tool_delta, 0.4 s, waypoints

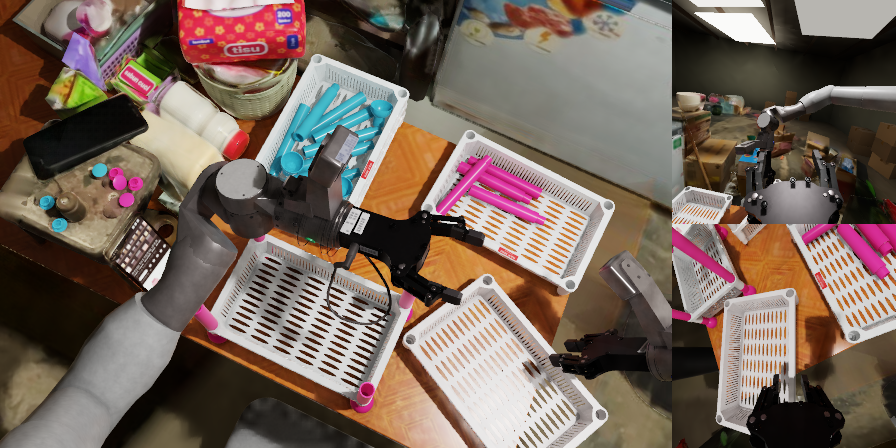R 335 941 138, -54 83 14, 73 38 56, 33. L 136 664 190, 91 -16 -39, -42 -21 -88, 70. Camera 1018, 0 94 34, 100 0 0

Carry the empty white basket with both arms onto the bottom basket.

R500500500500500500501 L444558614468470501500
